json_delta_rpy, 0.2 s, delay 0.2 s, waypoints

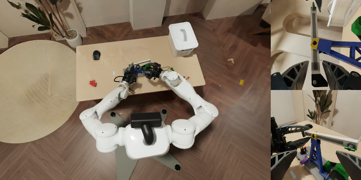R 528 -58 216, 60 71 -38, 76 -65 -1, 85. L 572 47 192, 90 -41 11, 1 -24 -97, 27. Camera -32 48 1280, 33 -1 -94, -5 -100 0

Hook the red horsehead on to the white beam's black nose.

{"right": {"position": {"x": -2.7, "y": -10.6, "z": -7.0}, "rotation": {"roll": -0.3, "pitch": 0.1, "yaw": 0.4}, "grip": 1.00}, "left": {"position": {"x": -10.8, "y": 4.2, "z": -0.8}, "rotation": {"roll": 0.3, "pitch": 0.1, "yaw": 0.0}, "grip": 0.34}}
